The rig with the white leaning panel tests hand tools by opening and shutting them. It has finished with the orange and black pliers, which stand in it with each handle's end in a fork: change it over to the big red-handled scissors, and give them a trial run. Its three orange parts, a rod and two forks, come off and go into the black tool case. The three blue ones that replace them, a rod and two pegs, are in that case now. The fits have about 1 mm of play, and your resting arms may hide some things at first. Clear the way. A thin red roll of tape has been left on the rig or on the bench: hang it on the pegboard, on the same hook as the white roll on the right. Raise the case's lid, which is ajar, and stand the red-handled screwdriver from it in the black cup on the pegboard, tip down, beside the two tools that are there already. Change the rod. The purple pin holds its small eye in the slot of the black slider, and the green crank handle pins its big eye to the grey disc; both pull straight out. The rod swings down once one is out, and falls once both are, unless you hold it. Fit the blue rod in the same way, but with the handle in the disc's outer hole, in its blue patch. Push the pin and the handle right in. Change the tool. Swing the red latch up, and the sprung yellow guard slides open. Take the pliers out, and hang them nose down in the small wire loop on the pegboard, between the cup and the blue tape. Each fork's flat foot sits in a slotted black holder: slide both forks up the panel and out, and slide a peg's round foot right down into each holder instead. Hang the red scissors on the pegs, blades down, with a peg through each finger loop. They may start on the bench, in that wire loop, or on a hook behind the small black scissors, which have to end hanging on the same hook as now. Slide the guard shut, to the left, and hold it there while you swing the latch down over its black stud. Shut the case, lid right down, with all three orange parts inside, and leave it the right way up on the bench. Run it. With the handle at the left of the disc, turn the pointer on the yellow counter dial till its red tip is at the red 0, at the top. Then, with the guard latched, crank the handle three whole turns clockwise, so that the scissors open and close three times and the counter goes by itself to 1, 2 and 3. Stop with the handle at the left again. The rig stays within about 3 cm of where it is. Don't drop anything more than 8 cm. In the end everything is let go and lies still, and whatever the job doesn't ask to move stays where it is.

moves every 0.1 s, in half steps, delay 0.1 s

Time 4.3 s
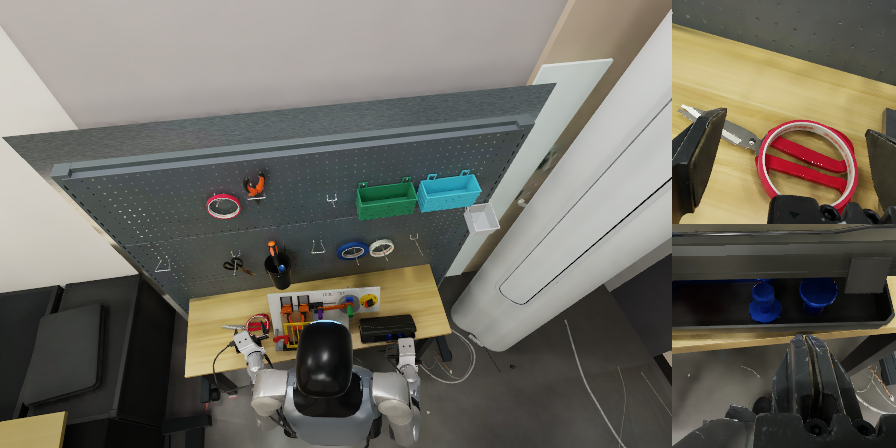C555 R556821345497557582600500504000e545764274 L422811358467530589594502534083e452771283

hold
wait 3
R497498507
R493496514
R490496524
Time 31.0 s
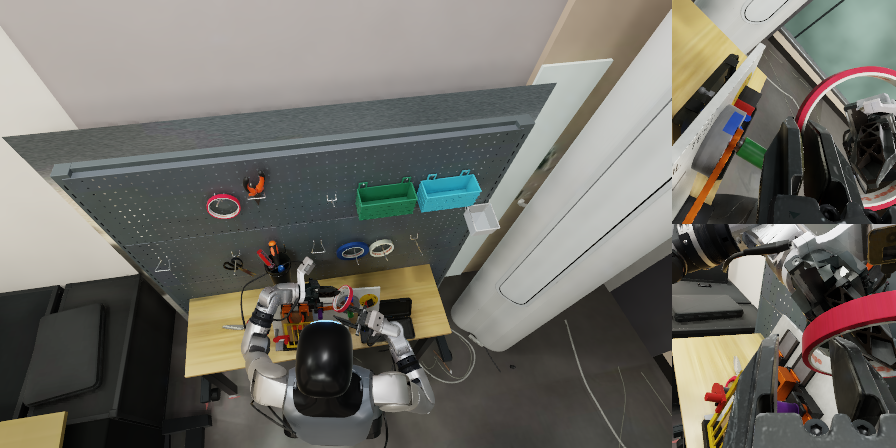C555 R498754350406487530532483593027e557761293 L503758367595527514528440425006e441754325

R500494500500498500472
R500496500500500500486
R502496499500500500493
R502496499500500500493
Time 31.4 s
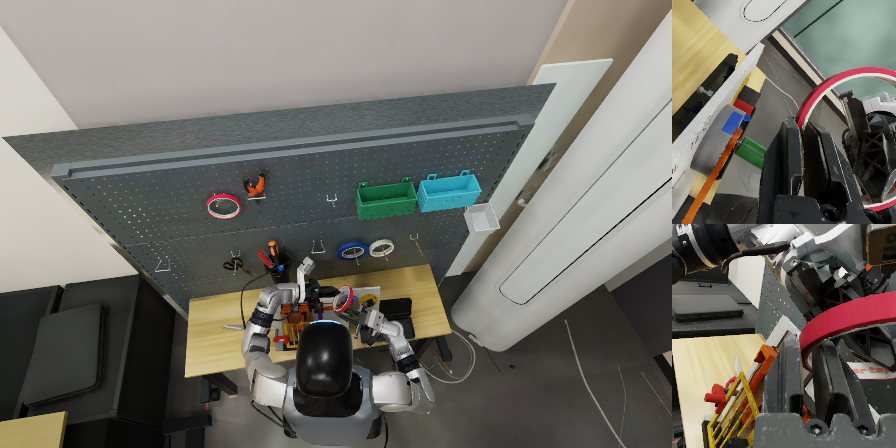C555 R498753351406487530532483593007e557761294 L503758367595527513528440425006e441754325

R502496499500498500493
R502496499
hold
hold
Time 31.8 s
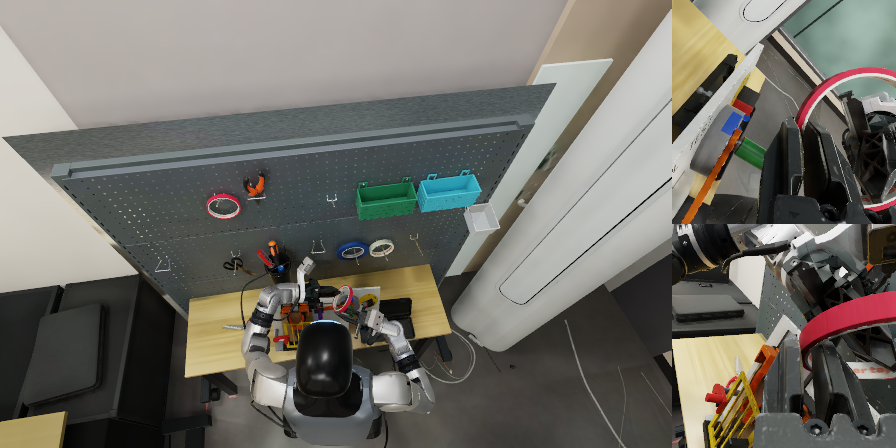C555 R498753351405488530532484593007e557761294 L503758367595527513528440425006e441754325

hold
hold
hold
L500502500500500500529
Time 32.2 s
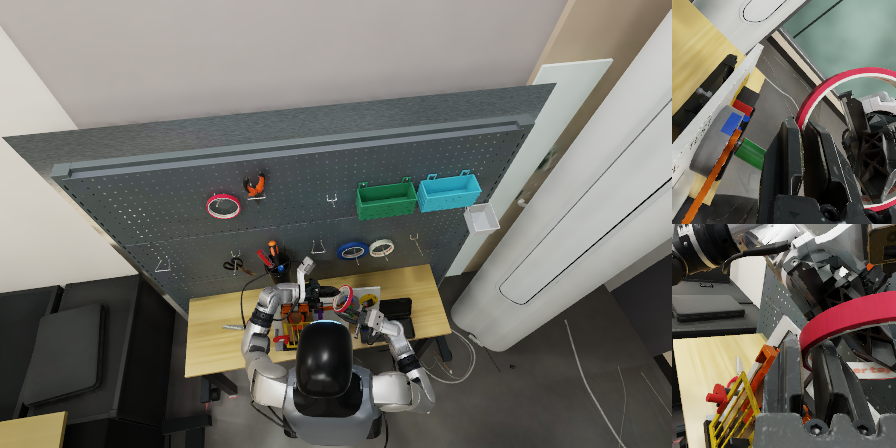C555 R498753351405488530532484593007e557761294 L503758367595527513527440425006e441754325

L500502500500500500529
L500500500500500500521
L500500500500500500505
R499504498 L489498495
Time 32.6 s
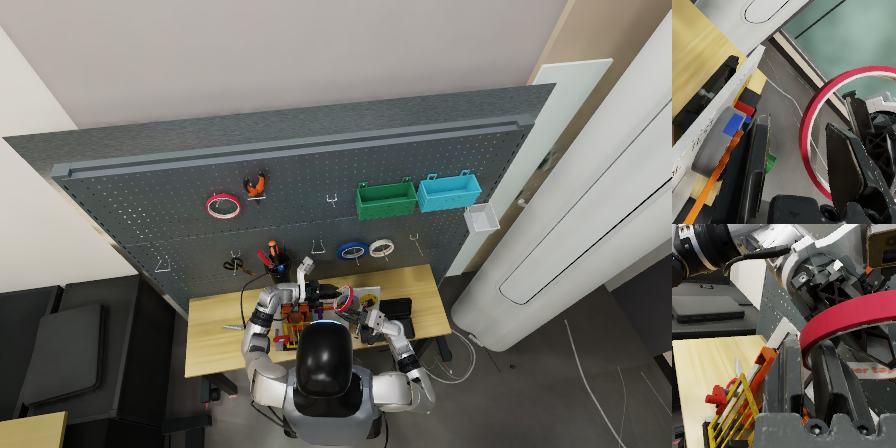C555 R498753350405487530531483593006e557761294 L503758367595527514528441425033e441754325

L481494489
L458506473494488502500
L442520457491478504500
R507506510493506497494 L422554444483452511500
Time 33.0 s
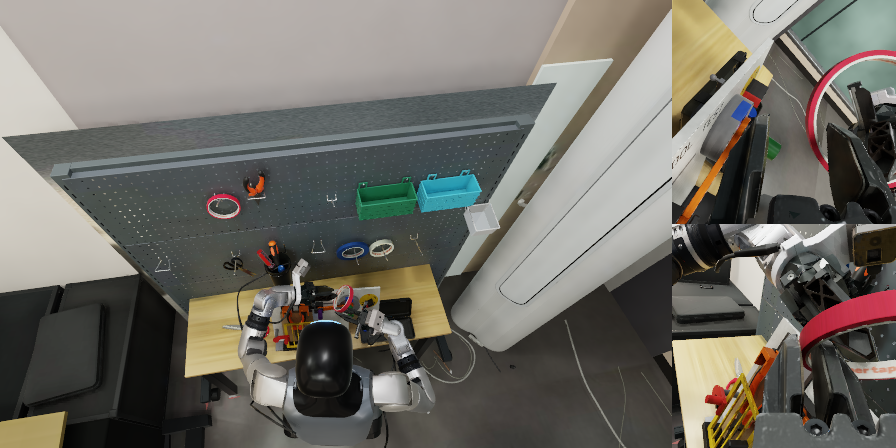C555 R498753350405487529531483593006e557761294 L498759365594529519533439428034e439756320

R515506519489516495494 L409580440479434519500
R536512543479534490494 L404586432477424520500
R552516559472548487494 L397582432481422522500e503518325
R576522584462566482494 L399578428481424522500e517494325
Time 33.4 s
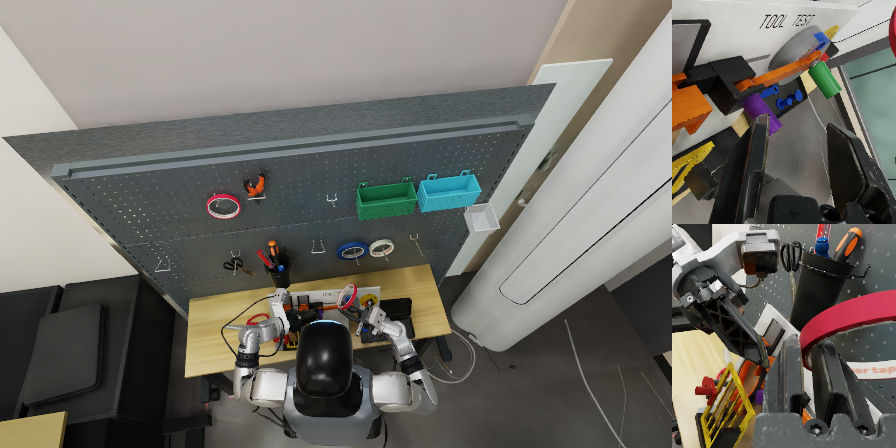C555 R502754355409494542542489590006e559760293 L482775353576544548564435458034e438766295

R590526598452578479494 L404574429483424521500
R598528603448584477494 L416568443486430522500
R598532600448584477494 L421570450486438522500
R591534586454576478494 L437564467488452518500
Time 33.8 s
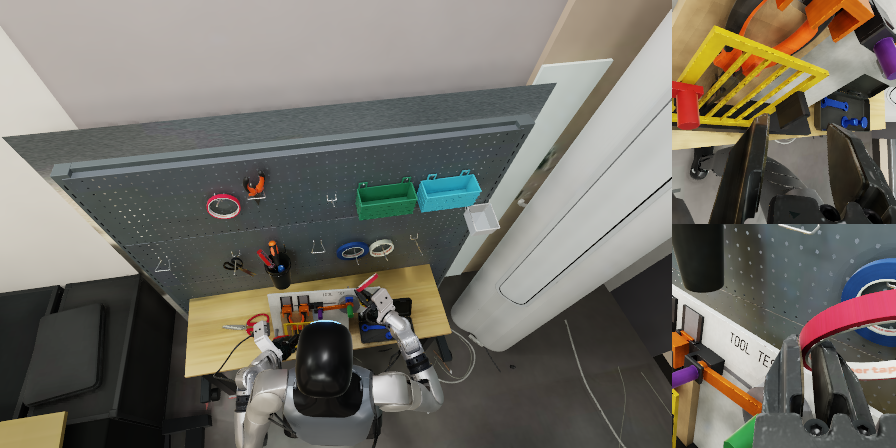C555 R516758372438519576577502563006e562757296 L466789341543559569581441501034e444763269

R583536574455570480494 L454560475487462513500
R569534557463556484494 L471548486489476509500
R562532545467546486494 L483542485489484505500
R546526529476532490494 L493526486492492503500
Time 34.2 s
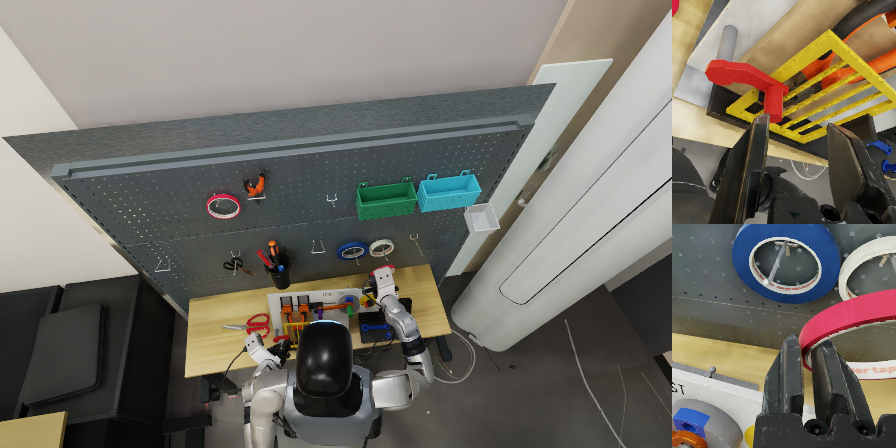C555 R529761385473542587596502529006e557757308 L457797339521565573582448522034e452762263

R532518519483524492494 L501516487494498499500e496492491
R518512509489514495494 L507508488e492492491
R511504505494506499494 L508510487
R504500502 L513508487
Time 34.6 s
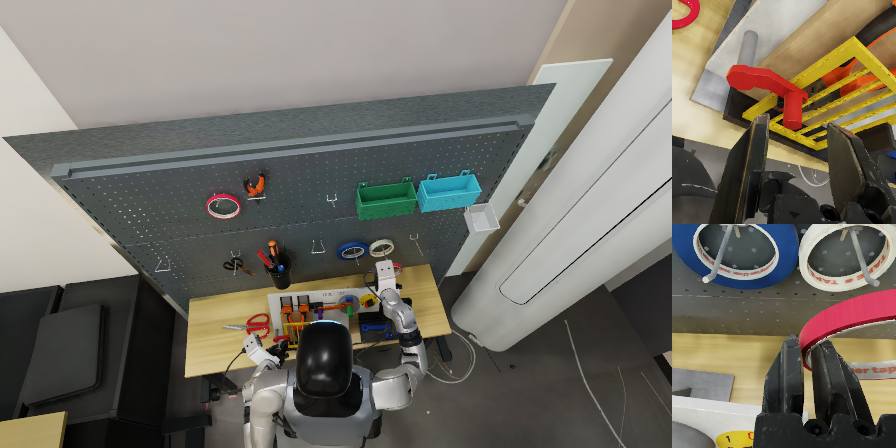C555 R533764388485551585599501517006e554756313 L456799339518566573583450524034e451762263

L510508486
R502498503 L510508486
R502498503 L510508486
R502498503 L510508486
R502496503 L510506486
R502496503 L510506486
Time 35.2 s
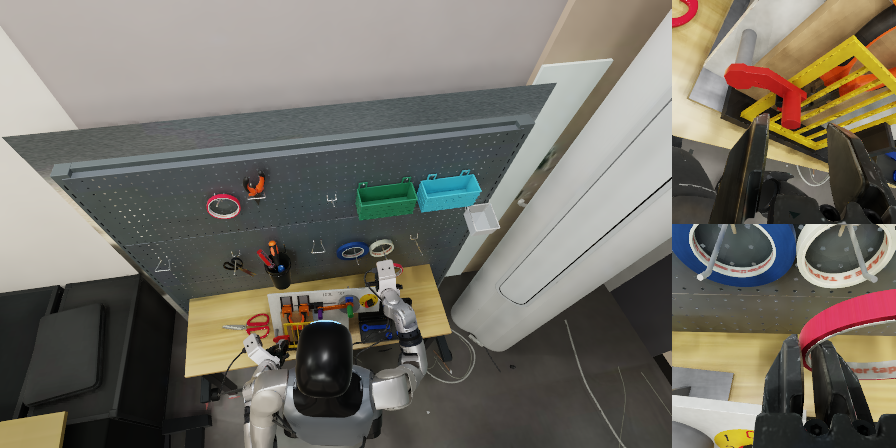C555 R534765388486551585599501516006e554756313 L456800339518566573583449525034e451762263

R502496503 L508504490
R502496503 L508504490
R502496503 L508504490
R502496503 L509504492
L507504493
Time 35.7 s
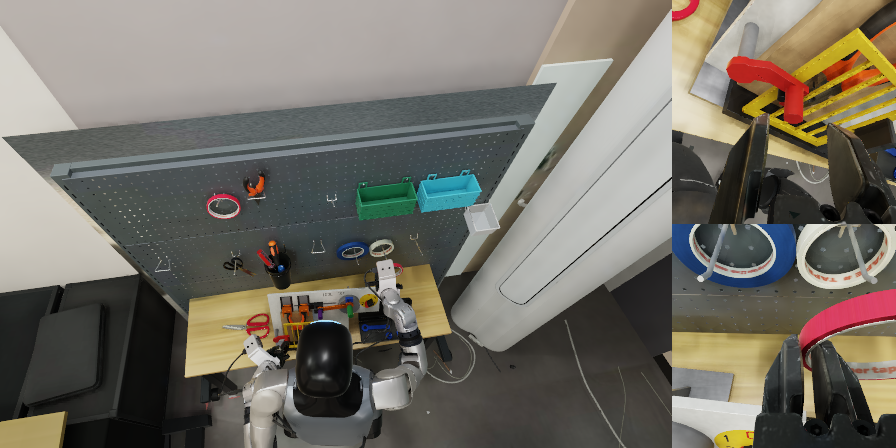C555 R534764388486551585599501516006e554756313 L456800338519566573582449525034e451761262

L507504493
L507504493
L507502493
L504504492
L504504492
L504504492
L504504492
L504504492
L504502495
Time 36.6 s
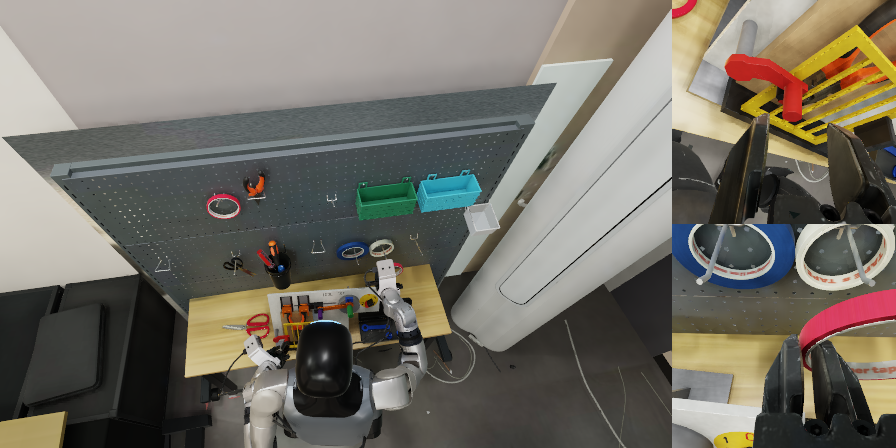C555 R534764389486551585599501516006e554756313 L456800338519566572582449525034e451761262

L505502497
hold
hold
hold
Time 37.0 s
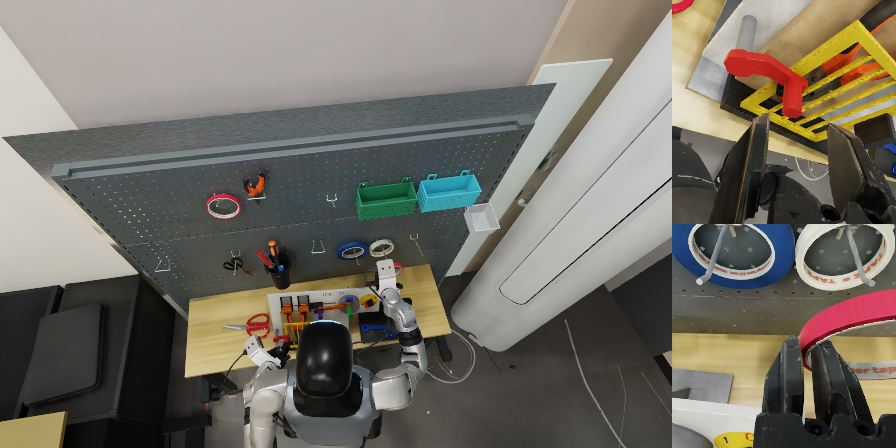C555 R534764389486551585599501516006e554756313 L457800338520566572582449525034e451761262

hold
R498504508 L501508504498498501500
R495506518 L501516512
R490514538 L504528524499496503500
R485520553 L504536531
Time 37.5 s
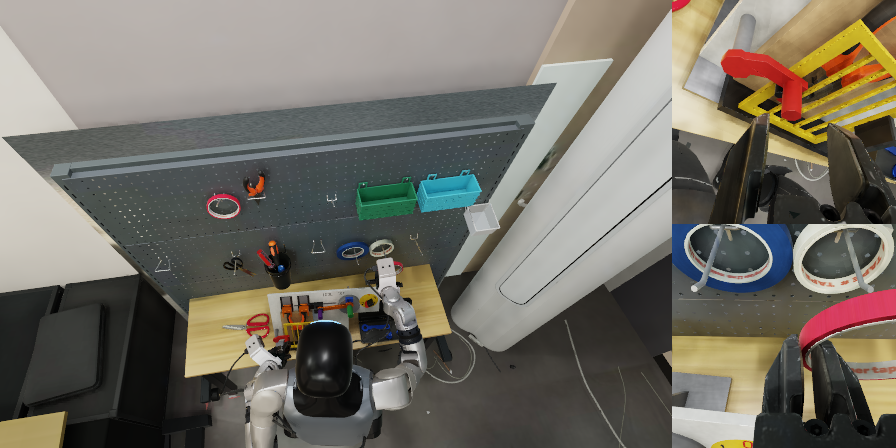C555 R534764391486551585599501515006e554755315 L457802339519567572582449525034e452762263

R485528561 L506532527
R485532561 L505526518
R488538547 L503514508
R491540533 L501506504
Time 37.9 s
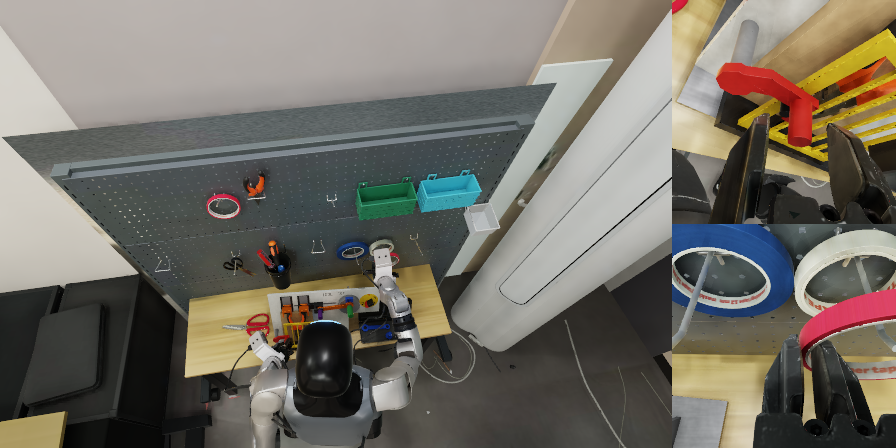C555 R532768401487551585599501515006e551752320 L458807343518567572582450527034e453765267

R493534519
R492522513
R490510507 L501498504
R489506502 L501498504
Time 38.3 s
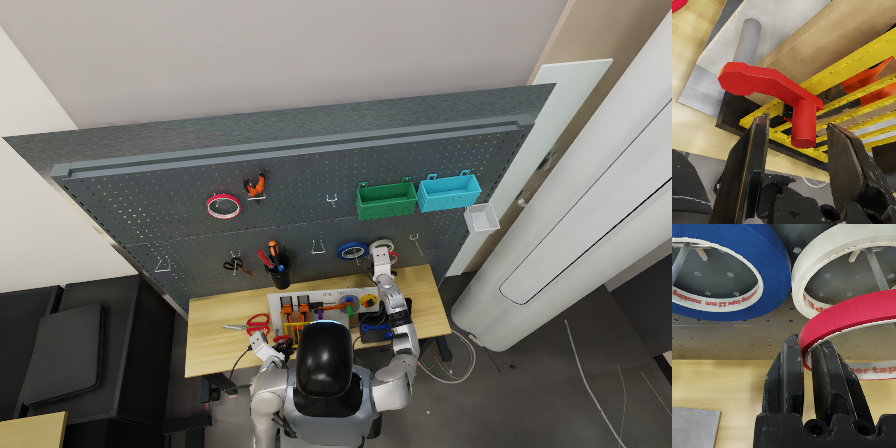C555 R532773405487551585599501514006e549752322 L458807343518567572582450527034e453765267

R490504499
R490504499
R492504498
R492504498
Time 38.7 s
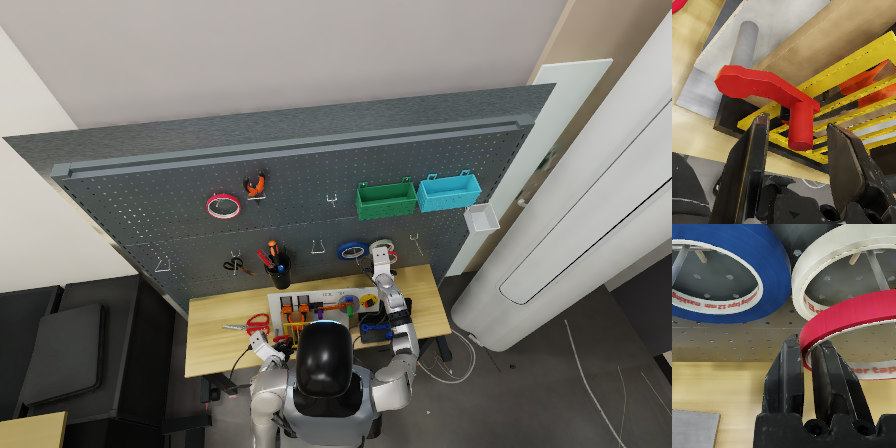C555 R532773405487551585599501514006e549752322 L458807344518567572582450527034e453765268

R492504498
R492504498
R492504498
R492504498
R492504498
R492502498
R494502499
R496502498
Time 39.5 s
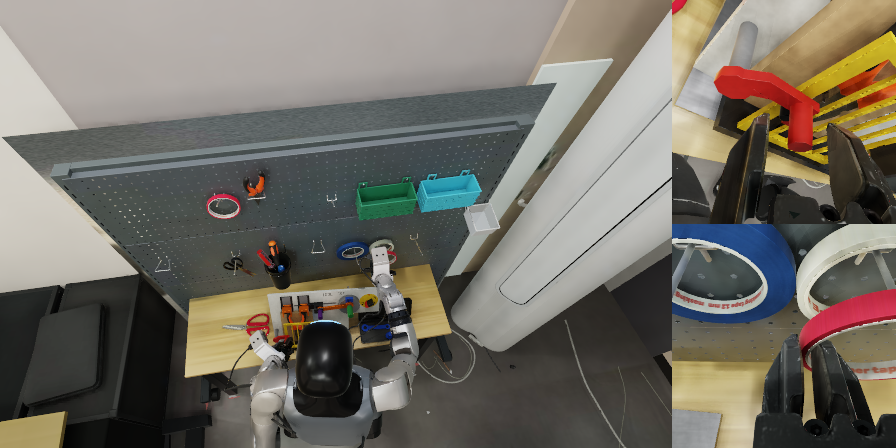C555 R532773405487551585599501515006e549752322 L458807344518567572582450526034e453765268

hold
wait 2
R497500499500500500534 L500500500499500498466
R497500499500500500534 L498498501499500498466
R500498500502500499525 L498498501501500497480
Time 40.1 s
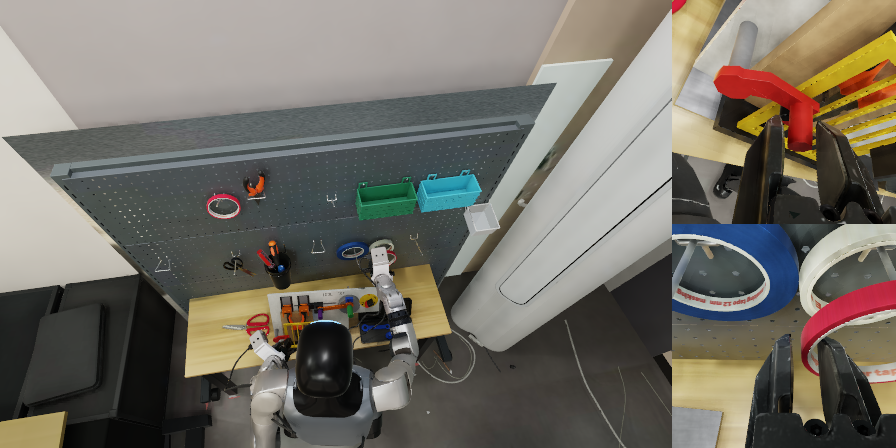C555 R531774405486551585599501515024e548752322 L458807344518567572582450526017e453765268

R501496502502500499506 L498498501502500499487
R504490492 L493490504502500499487
R506484484 L488482508502500499487
R510466457 L481474511
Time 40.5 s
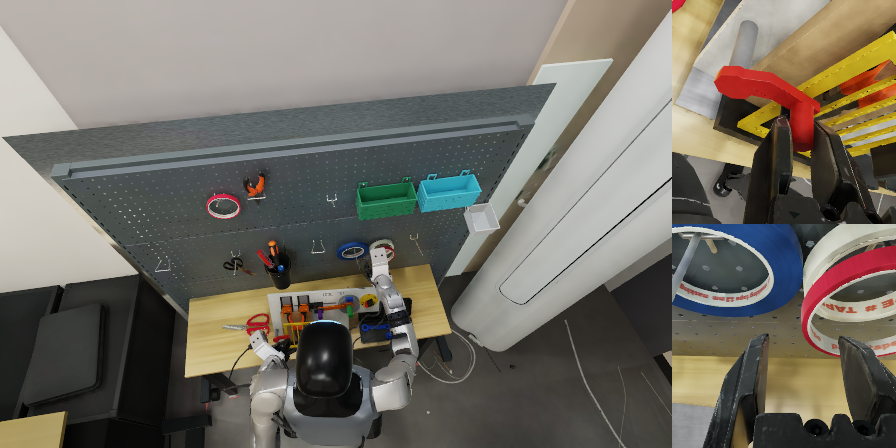C555 R531774404486552584599500516039e549752321 L458807344519568571582449526014e452766268

R514450438 L473466513
R489454423511490491500 L468464514507496503490
R463466419516480477500 L466468513507496503490
R451480395524466460500 L469474511506496506490
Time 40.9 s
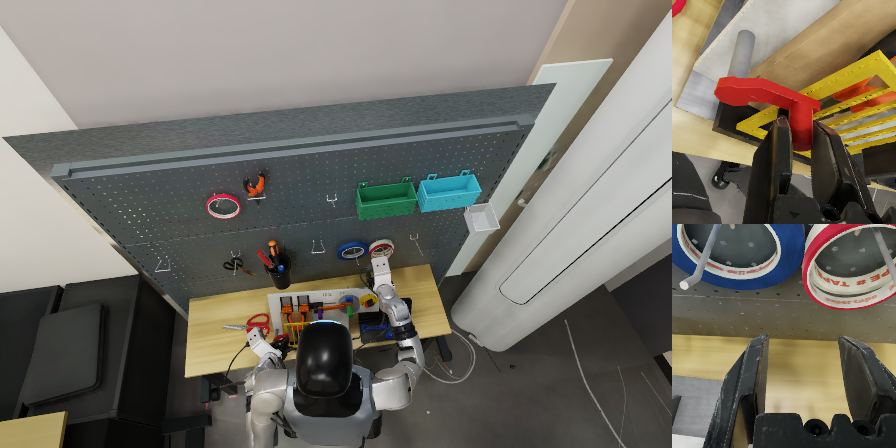C555 R531770392486551585598496519039e554755314 L457804344522568570581448526014e450766270

R450486372529456449500 L477482508505496504490
R464490360532454447500 L478486507506496506490
R464490363532456454500 L481488508505496504490
R463502383529462461500 L481488508506496506490
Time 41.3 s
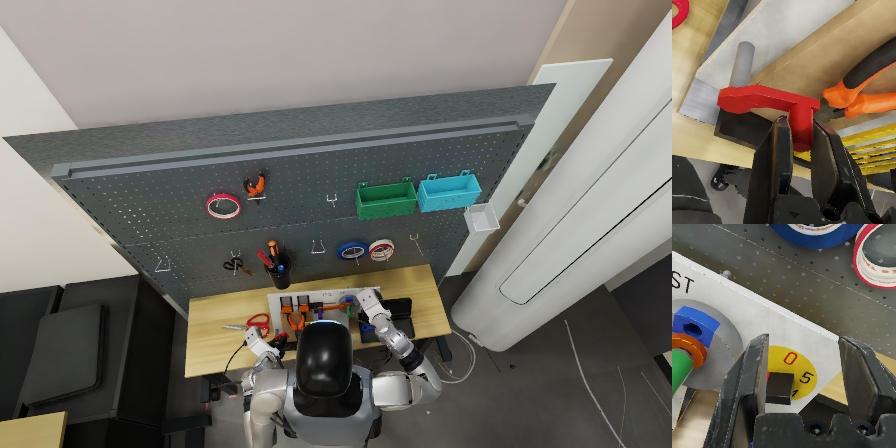C555 R525771370480546586585465539039e562756299 L456803345522568570581448526014e449766270

R456512402527466465500 L483490507503496505490
R453522437523472470500 L483490507503496505490
R453530459519478475500 L483490507505496504490
R464530478512486482500 L483490507505496504490
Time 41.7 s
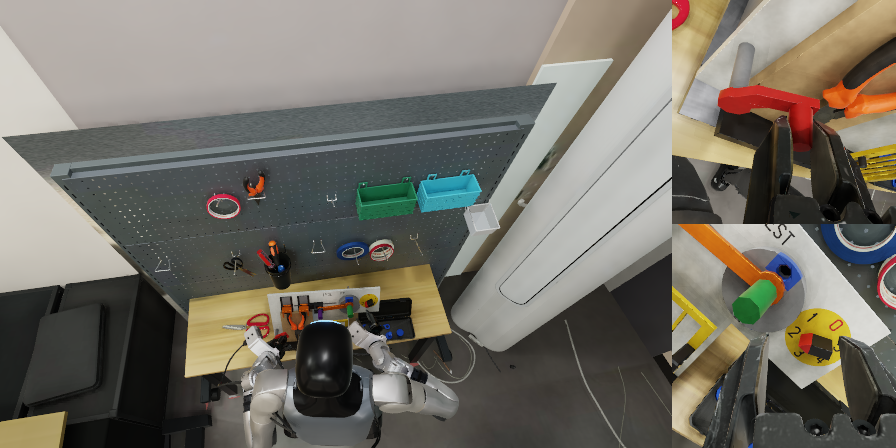C555 R519774354472539588566442547039e568751289 L456803345522568570581448526014e449766270

R476530485506492487500 L483490507505496504490
R487518492502496492500 L483490507506496506490
R497510495 L483490507504496507490
R502504496 L483490507505496504490
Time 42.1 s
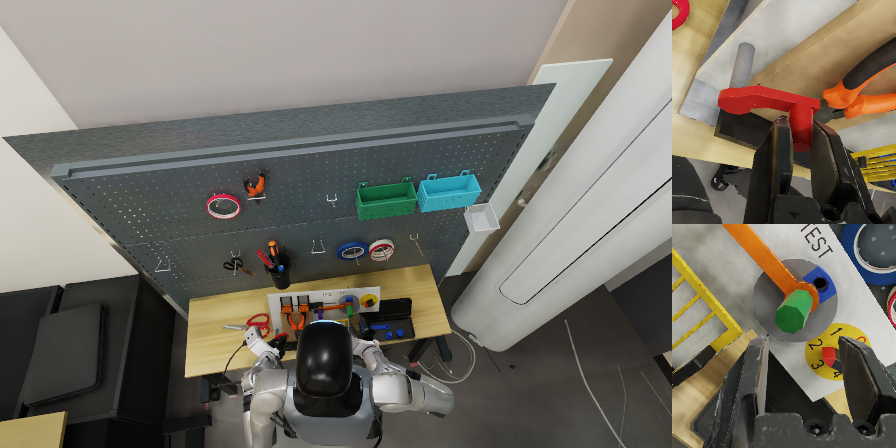C555 R514777353469537588559435548039e567753291 L456803345522568570581448526014e449766270

R502504496 L483490507503496505490
R502502496 L484490506503496505490
R502502496 L483492507503496505490
R502502496 L484492506505496504490
R502502496 L484492506505496504490
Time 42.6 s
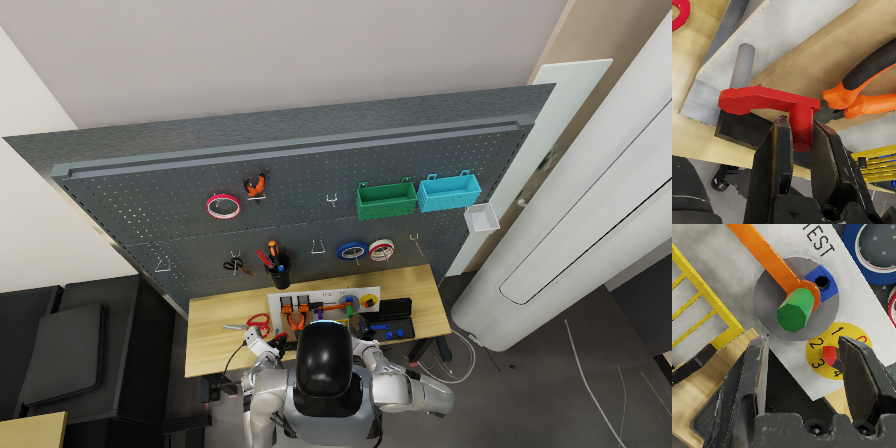C555 R514777353470538588559435548039e567753291 L455803345522568570581448526014e449766270

R503502498 L484492506505496504490
R503502498 L486490507505496504490
L486490507505496504490
L486490507505496504490
L484492506505496504490
L484492506505496504490
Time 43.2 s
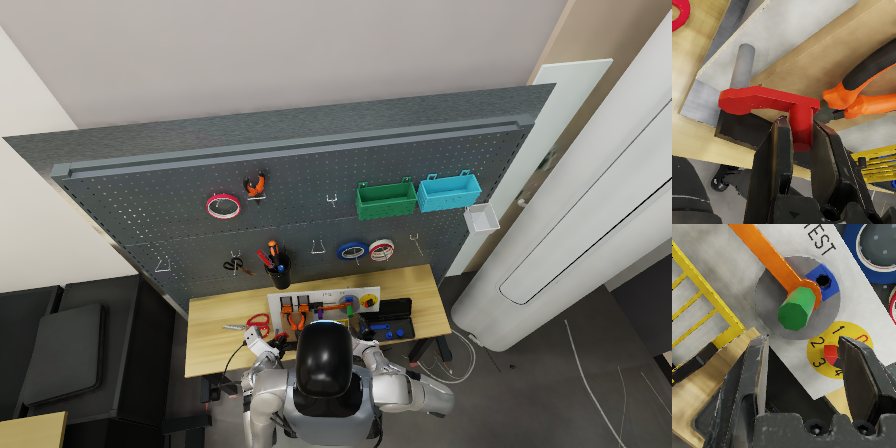C555 R514778352470538587559435548039e567753291 L455803345521568570581448526014e449766270

L486492507505496504490
L486492507503496505490
L486492504503498505490
R496502508 L488494503502498503527
R492502513503498501500 L491496504502498503527
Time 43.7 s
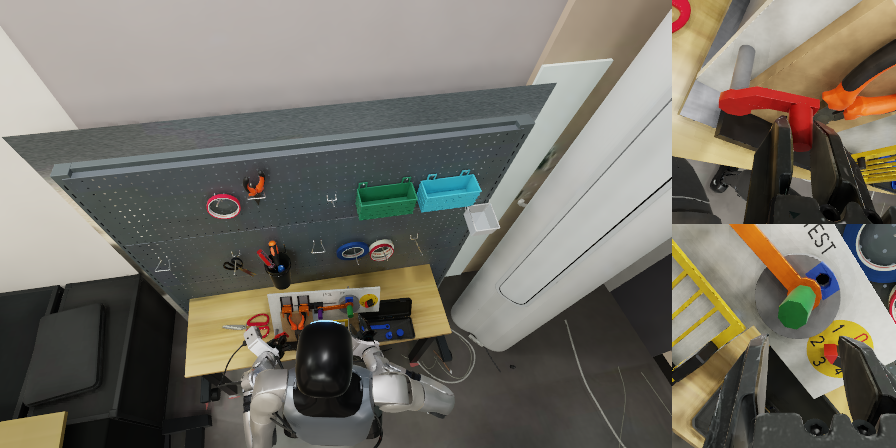C555 R514778352470538588559435548039e566753291 L455802345521567571581448526016e449766270

R485506524 L498500501500500500521
R481510529501496502500 L508502497499502498505
R479514533 L508498490
R482520534 L508492483
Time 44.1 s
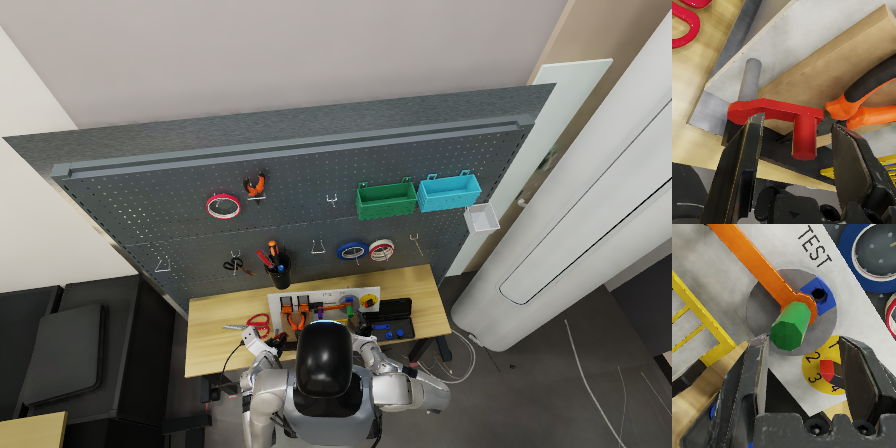C555 R512778357469535588559434547039e565754294 L453802345518567572582449527040e449765269

R488518529 L504472471500504500500
R490512521 L502454460501504504500
R495508511 L518446483509512528500
R494502506 L535448513516520549500
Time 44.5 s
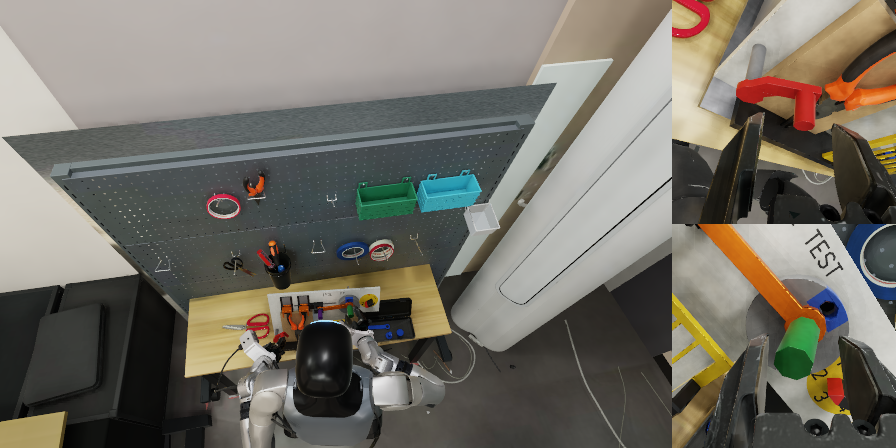C555 R511781362469536588558434548039e562756298 L453797340516568571584452526040e449763266

R494500502 L548466535520522562500
R494498502 L554482541518522560500
R496498501 L548490535515518550500
R496498501 L542490527511516541500
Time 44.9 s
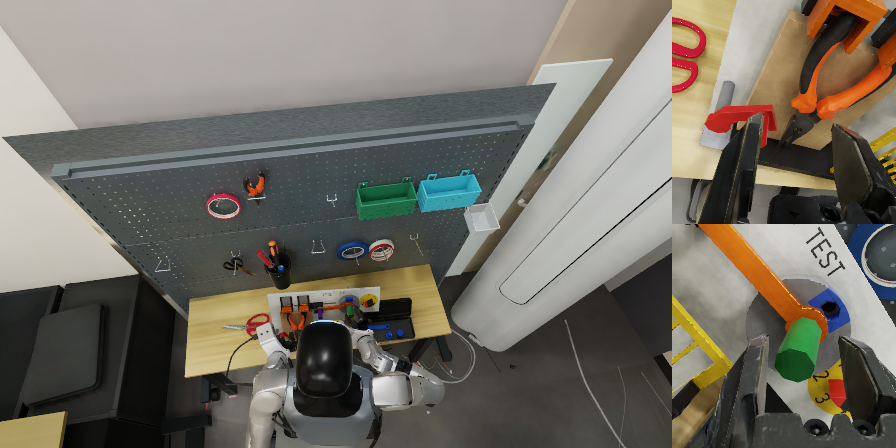C555 R511781362469536588558434548039e562756298 L459792346503563577597481512040e450765267

R496498501 L532496515506510527500
R496498501 L524500508503508519500e487506521
R496498501 L514504500499506510500e488502511
R496498501 L511502498
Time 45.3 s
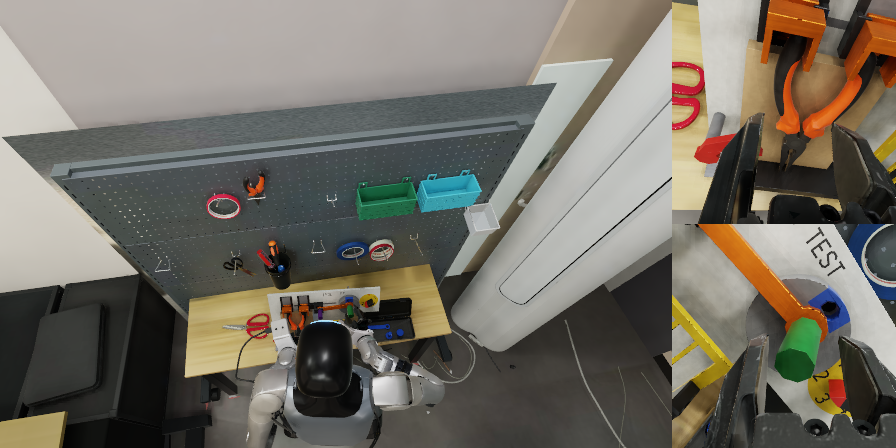C555 R511781362469536588558434548039e562756298 L463790349496559581600498507040e449767272

R496498501 L509504496
L509504496
L509504496
L509504496
L509504496
L508504497
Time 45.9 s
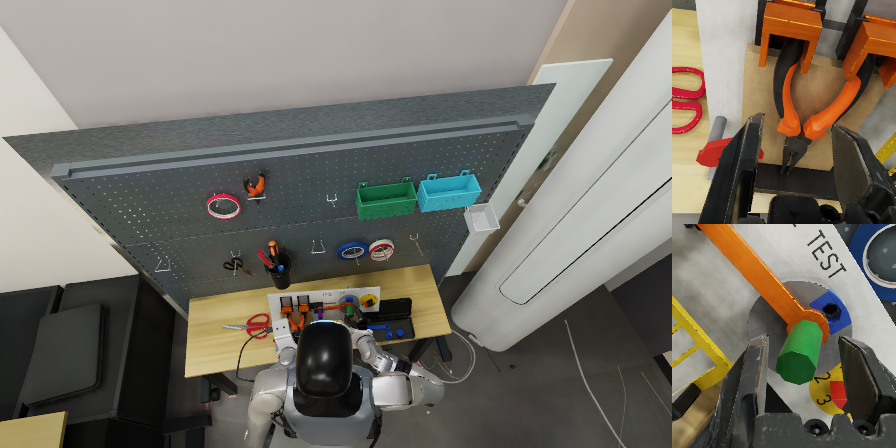C555 R510781362469536588559435548039e562756298 L463790350496558581600499506040e448767272

L506502498
hold
hold
hold
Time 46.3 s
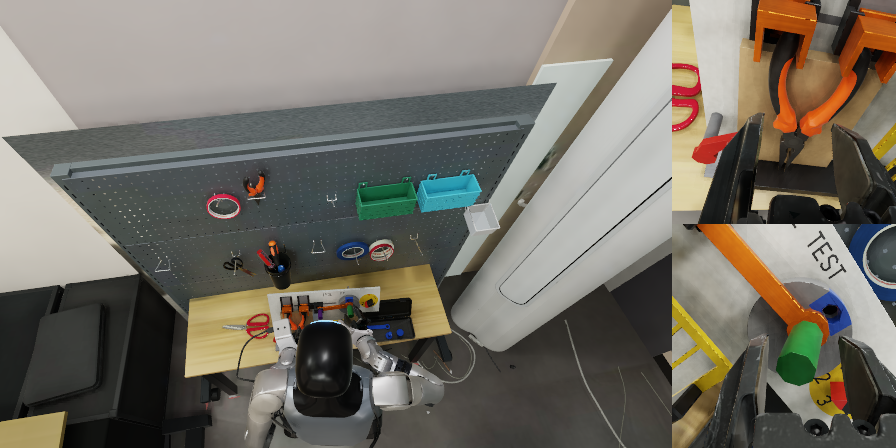C555 R510781362468536588559435548039e562756298 L464790349496559580600499505040e448767272

hold
R500500500500498500469 L503504505500500500540
R498500501500498500469 L504508509500500500540
R499500503500498500482 L504514514500500500527
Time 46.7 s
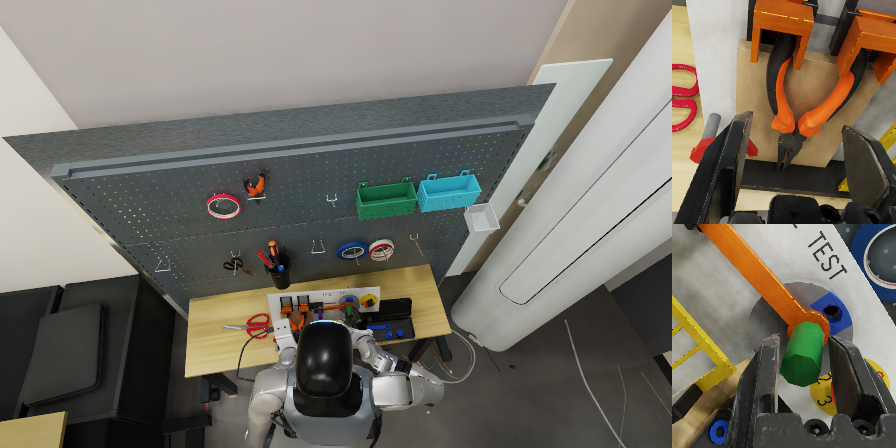C555 R510780362469535588559434547023e562756298 L464790350497559580600498505063e448767273

R498506497497496499491 L504514517501502502508
R498506497497496499491 L503516519
R498506497497498499491 L500518522
R493506497 L498522526
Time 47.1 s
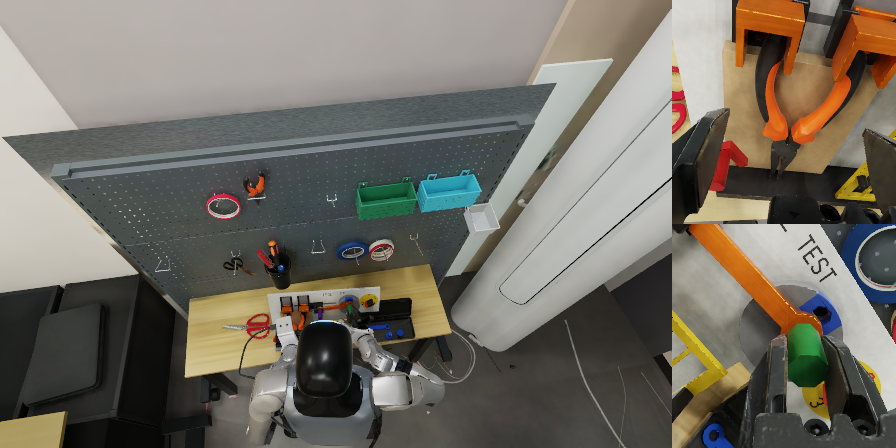C555 R510780363469534588559434547019e562756298 L466793352498559580600498504080e449768275

R489506498 L496524529
R486508497 L493520526
R482510495 L495516521
R481514493 L493508512
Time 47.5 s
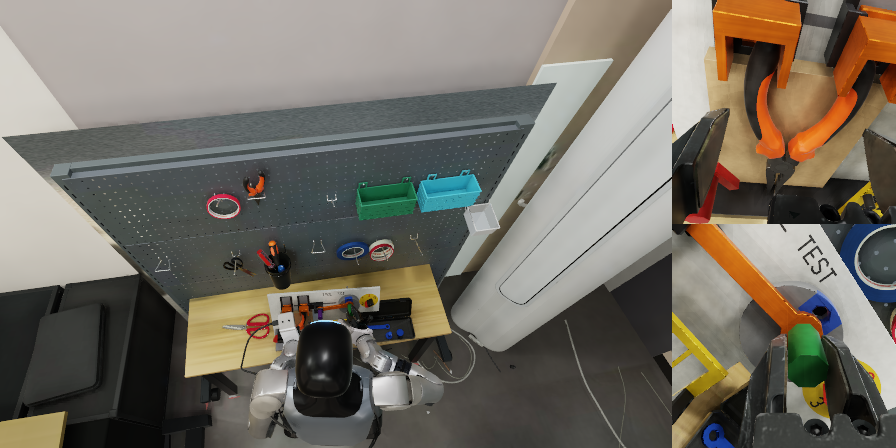C555 R510780363470534589559434546019e562757298 L466797357499560580600498503080e449769279

R480516492497494499490 L493502507
R481520489496494501490 L493498504
R481524486494494502490 L493498504
R484526487494494502490 L493498504
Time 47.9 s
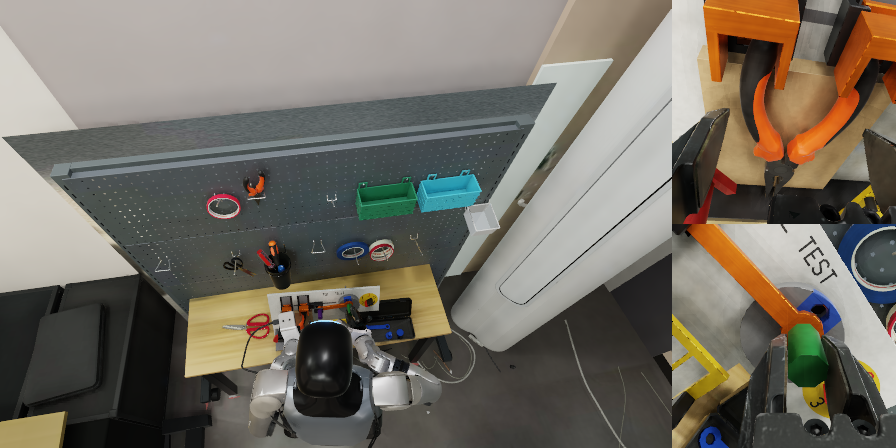C555 R510780363472532590559432543019e561757299 L467798357499560580600498503080e449770280

R487528485491492501490 L493498504
R487526485491492501490 L493498504
R487526485488492501490 L493498504
R486524483488492501490 L495498503
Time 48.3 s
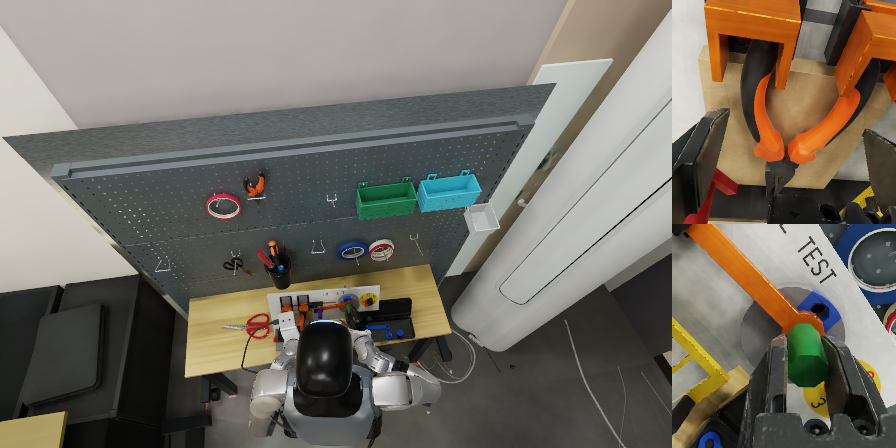C555 R510780363472530591560432541019e560758298 L467798357499560580600498503080e449770280

R487526485487492499490 L495498503
R487524485487492499490 L495498503
R484524484487492499490 L495498503
R484524484488492501490 L495498503
R487526485488492501490 L497498502
R487526485488492501490
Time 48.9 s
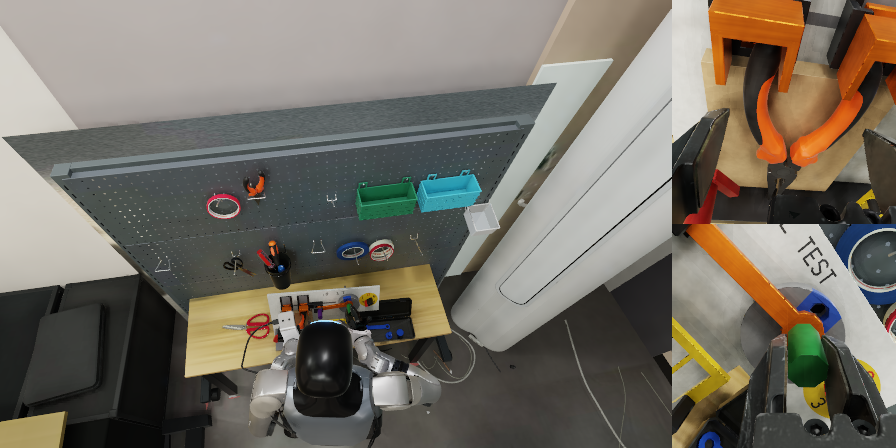C555 R510780363472530591560432541019e560758298 L466797358498560580600498503080e449770280

R487526485487492499490
R487526485487492499490
R487526485487492499490
R487526485487492499490
R481514489486488490490
R475502495484484484490
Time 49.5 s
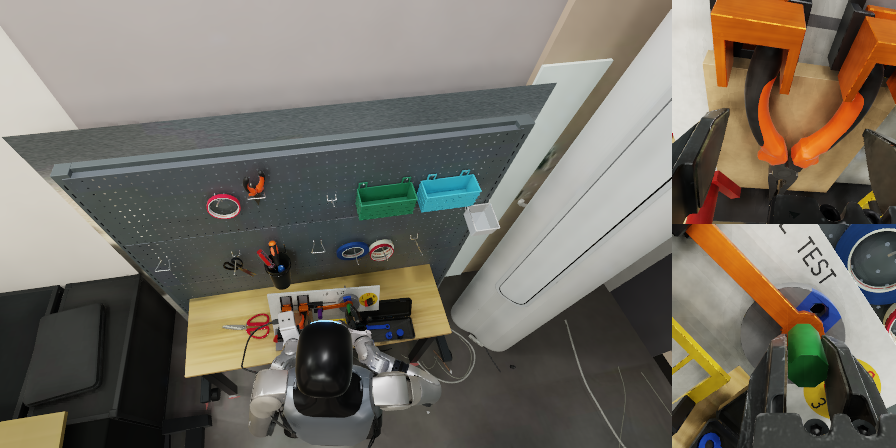C555 R510780363472530591560431541019e560757299 L466797358498559580600498503080e449770280

R476506492487480473490
R477512487490478468490
R479514483497476463490
R479518483496476462490
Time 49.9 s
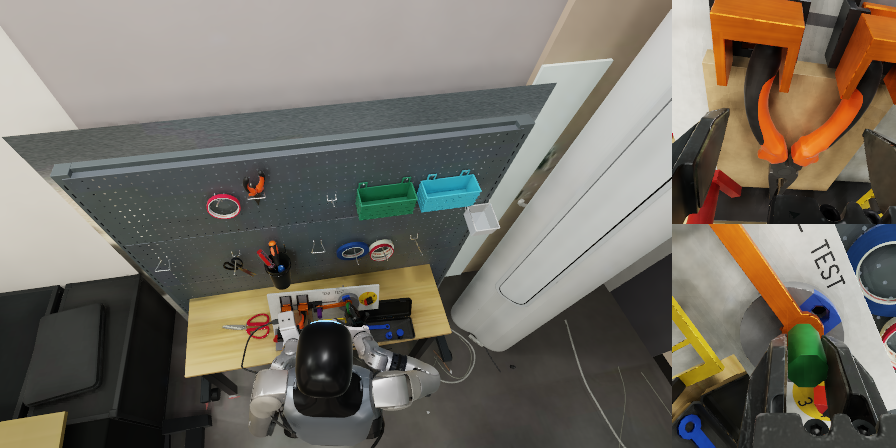C555 R509780364472539588543423547019e560756305 L466797358498559580600498503080e449770280

R479520480496476462490
R479522480494476463490
R481522479494476463490
R481524479493476461490
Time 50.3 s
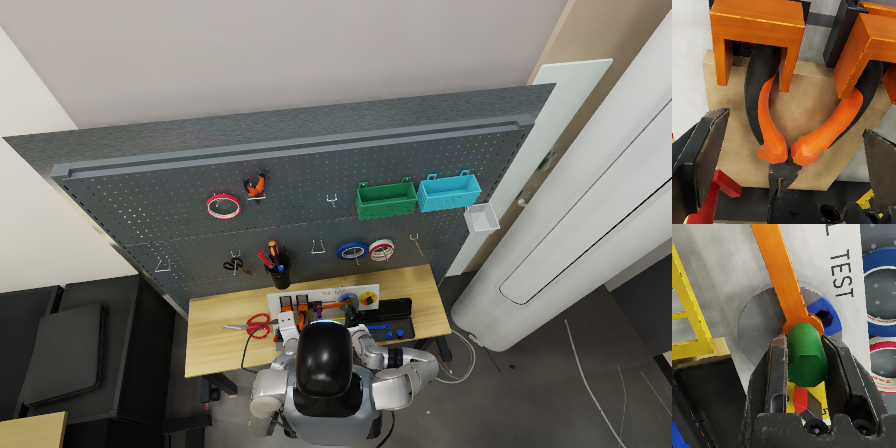C555 R508780364474543587518414548019e559752313 L466797358498559580600498503080e449770280

R483526478493476461490
R484528477493476461490
R486530478493476461490
R487530477492478460490
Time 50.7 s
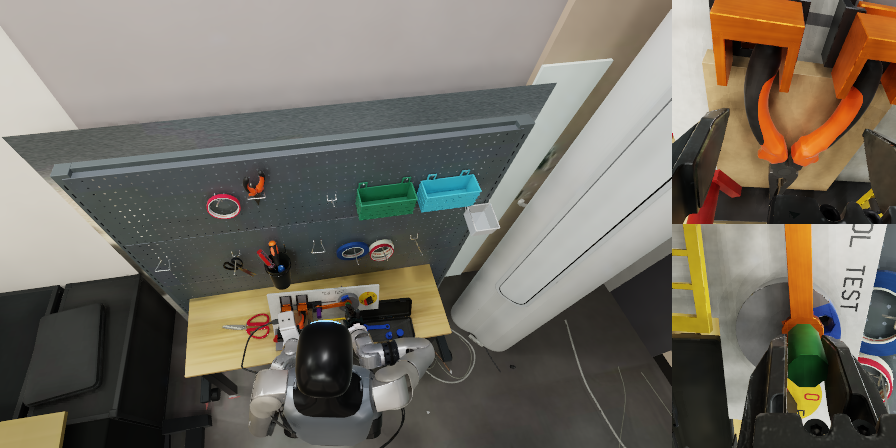C555 R508781364477547585492412546019e556748320 L466797358498559580600498503080e449770280

R490532478492478460490
R492532477491478458490
R493534476489478459490
R494534477491480458490
